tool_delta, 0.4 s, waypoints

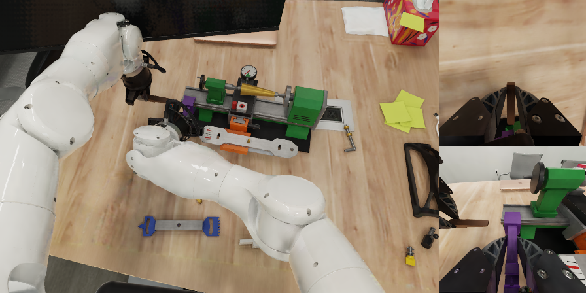R -99 729 481, 17 60 78, 98 -1 -21, 16. L -214 728 558, 4 99 16, 22 -17 96, 15. Camera 802, 0 88 47, 100 0 0

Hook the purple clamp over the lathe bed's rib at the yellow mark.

R500500500500500500484 L490500500501500499493
